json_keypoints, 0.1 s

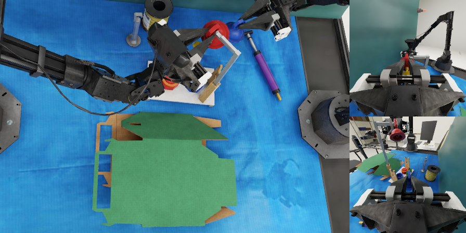R 233 -175 167, -36 91 -20, 93 36 -2, 6. L 115 -29 284, 61 -79 3, -79 -61 1, 7. Camera -249 189 892, 29 -22 -93, -5 -98 21
{"right": {"points": [276.2, -283.8, 191.7, 220.8, -179.3, 167.3, 245.3, -169.7, 166.9]}, "left": {"points": [42.1, 66.1, 280.2, 104.7, -37.1, 284.0, 126.0, -20.7, 283.8]}}

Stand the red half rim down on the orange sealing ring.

{"right": {"points": [276.1, -283.8, 191.7, 223.7, -178.2, 167.2, 242.4, -170.9, 166.9]}, "left": {"points": [50.5, 73.2, 280.3, 116.0, -27.8, 283.3, 131.8, -15.5, 283.3]}}
